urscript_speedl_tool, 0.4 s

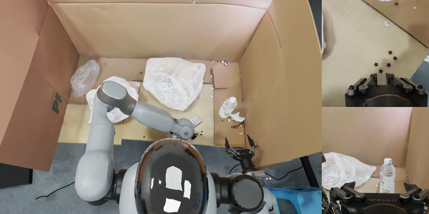R 351 1030 264, -11 28 95, 99 0 11, 102. L 174 1243 337, 27 94 20, 59 0 -80, 20. Camera 1274, 0 93 37, 100 0 0

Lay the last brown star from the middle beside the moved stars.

speedl(in_tool([0.000, 0.000, 0.000, 0.00, 0.00, 0.00]), a=5) # right
rq_move(0) # right
speedl(in_tool([-0.195, -0.137, -0.121, 0.15, -0.19, -0.56]), a=5) # left
rq_move(204) # left
